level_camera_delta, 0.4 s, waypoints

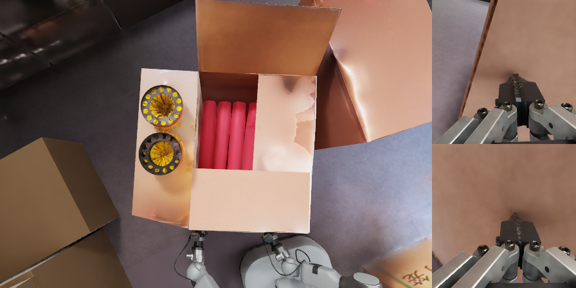R 247 1398 -308, -45 37 81, 76 -31 57, 0. L -83 1399 -294, 7 37 92, 92 -39 9, 0. Camera 1794, 0 100 8, 100 0 0

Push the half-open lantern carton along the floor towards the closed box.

R501500487500500500500 L501497487500500500500
